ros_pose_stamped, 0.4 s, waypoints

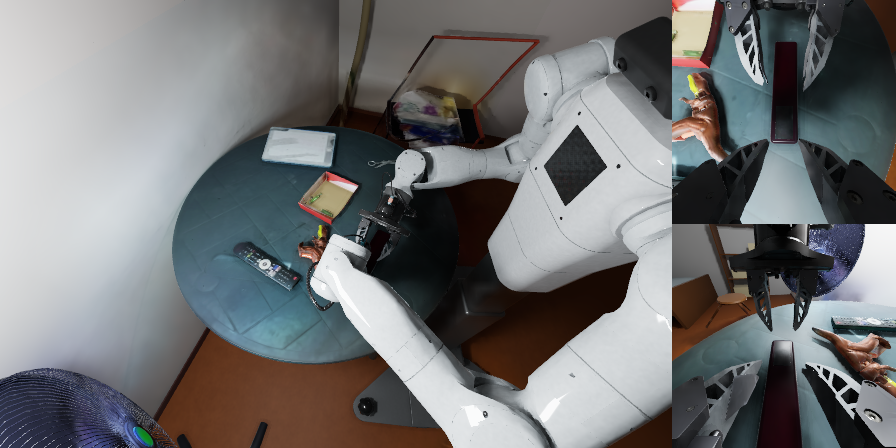R 325 -58 54, 40 77 -49, 89 -46 0, 56. L 365 24 59, -16 -35 -92, -90 43 -1, 37. Camera 398 336 753, 3 -57 -82, -100 -5 0
right_pose: {position: {x: 0.3251, y: -0.0579, z: 0.0541}, orientation: {x: -0.739, y: -0.448, z: -0.430, w: 0.261}}
right_gripper: {position: 0.0564}
left_pose: {position: {x: 0.3652, y: 0.0245, z: 0.0589}, orientation: {x: 0.521, y: -0.831, z: 0.109, w: 0.162}}
left_gripper: {position: 0.0373}

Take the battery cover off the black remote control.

right_pose: {position: {x: 0.3250, y: -0.0563, z: 0.0532}, orientation: {x: -0.738, y: -0.451, z: -0.430, w: 0.261}}
left_pose: {position: {x: 0.3651, y: 0.0225, z: 0.0562}, orientation: {x: 0.511, y: -0.839, z: 0.099, w: 0.159}}
left_gripper: {position: 0.0365}
